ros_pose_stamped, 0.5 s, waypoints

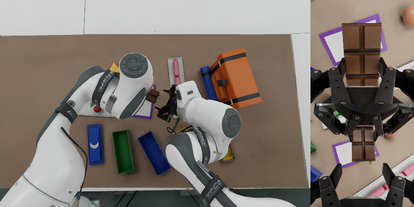R 552 -30 174, 29 49 -82, 89 -46 4, 75. L 594 42 131, 0 -1 -100, 90 -44 0, 58. Camera 450 -11 870, 12 1 -99, -1 -100 -1
right_pose: {position: {x: 0.5524, y: -0.0299, z: 0.1744}, orientation: {x: -0.811, y: -0.501, z: -0.267, w: 0.139}}
right_gripper: {position: 0.0755}
left_pose: {position: {x: 0.5939, y: 0.0420, z: 0.1306}, orientation: {x: 0.848, y: 0.530, z: -0.003, w: 0.002}}
left_gripper: {position: 0.0579}

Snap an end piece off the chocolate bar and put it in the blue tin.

right_pose: {position: {x: 0.5650, y: -0.0174, z: 0.1558}, orientation: {x: -0.808, y: -0.506, z: -0.256, w: 0.161}}
right_gripper: {position: 0.0762}
left_pose: {position: {x: 0.5947, y: 0.0415, z: 0.1310}, orientation: {x: 0.848, y: 0.529, z: -0.003, w: 0.003}}
left_gripper: {position: 0.0179}
